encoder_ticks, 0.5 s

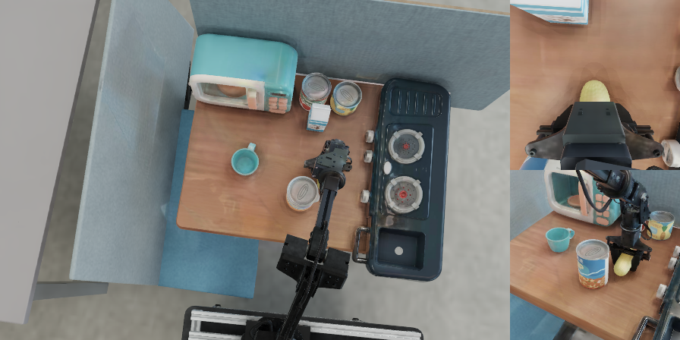R joints -12 30 3 2 55 -14, 373 -75 21, 1 1 -100, 0 -100 -1, 31. Camera 123 54 1099, 21 2 -98, 10 -100 0
1913,2390,2080,2074,2668,1893,31

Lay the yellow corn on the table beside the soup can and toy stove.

1914,2400,2084,2074,2659,1899,53
